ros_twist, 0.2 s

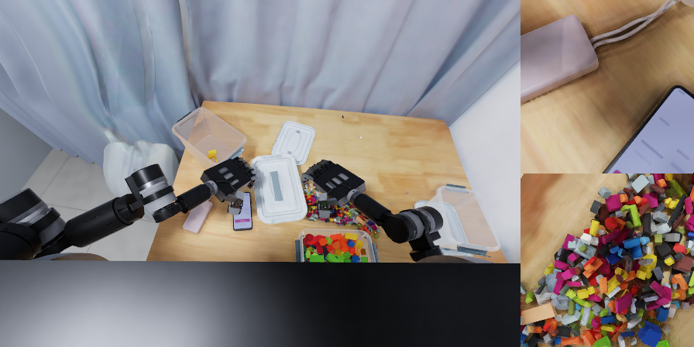R 442 -234 125, -7 70 -71, 78 -40 -47, 117, tips -36 84 168, 59 208 225, 65 237 201, 61 255 169. L 449 105 139, -27 -64 -72, -85 -19 49, 114, tips -31 -93 163, 32 -209 207, 42 -241 184, 40 -258 152. Base. Camera 114 1 914, 50 1 -86, 1 -100 0

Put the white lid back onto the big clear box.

right_twist: {linear: {x: -0.023, y: -0.039, z: 0.150}, angular: {x: 0.00, y: 0.02, z: -0.07}}
right_gripper: {position: 0.117}
right_thumb: {thumb_x: 0.000, thumb_y: 0.000, thumb_z: 0.000}
right_index: {index_x: 0.009, index_y: 0.003, index_z: 0.002}
right_middle: {middle_x: 0.000, middle_y: 0.000, middle_z: 0.000}
right_ring: {ring_x: 0.000, ring_y: 0.000, ring_z: 0.000}
left_twist: {linear: {x: -0.004, y: -0.028, z: 0.149}, angular: {x: 0.00, y: 0.01, z: -0.06}}
left_gripper: {position: 0.113}
left_thumb: {thumb_x: 0.000, thumb_y: 0.000, thumb_z: 0.000}
left_index: {index_x: 0.012, index_y: -0.007, index_z: 0.004}
left_middle: {middle_x: 0.000, middle_y: 0.000, middle_z: 0.000}
left_ring: {ring_x: 0.000, ring_y: 0.000, ring_z: 0.000}
cmd_vel: {linear: {x: 0.000, y: 0.000}, angular: {z: 0.00}}
